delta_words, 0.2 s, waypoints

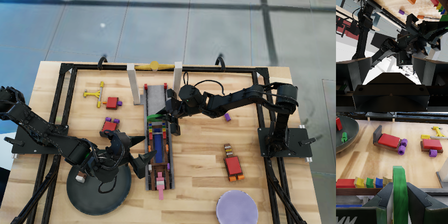R -19 942 395, -88 46 -6, -7 -1 100, 13. L -50 797 229, 84 30 45, -54 39 74, 71. Camera 1037, 2 92 40, 100 -2 0

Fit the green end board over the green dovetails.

R right 2 down 4 near 1 tipright 1 close 13 L right 0 open 1
